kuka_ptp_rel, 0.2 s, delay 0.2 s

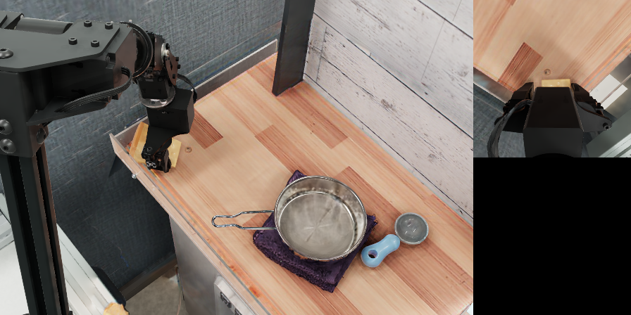R joints 42 21 26 -4 42 97, 233 204 16, 1 1 -100, -79 -61 -1, 50. Camera 30 -170 616, 36 42 -84, 76 -65 0

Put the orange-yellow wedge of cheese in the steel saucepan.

PTP_REL {A1 0.29, A2 0.17, A3 0.23, A4 0.47, A5 -0.19, A6 0.04}
GRIP(10.1)
